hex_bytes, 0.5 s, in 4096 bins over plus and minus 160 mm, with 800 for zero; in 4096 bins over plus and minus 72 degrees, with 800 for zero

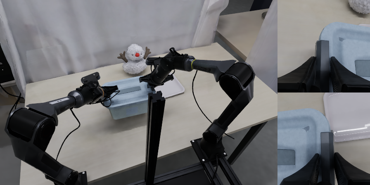R 61 663 683, -27 91 32, 94 19 27, 23. L -170 667 624, 1 75 66, 93 -25 26, 22. Camera 838, 0 72 69, 100 0 0

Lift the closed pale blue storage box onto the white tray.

AC9C2881B81A7F67B6FFF8FEC1AA1B83B8107CFFFF
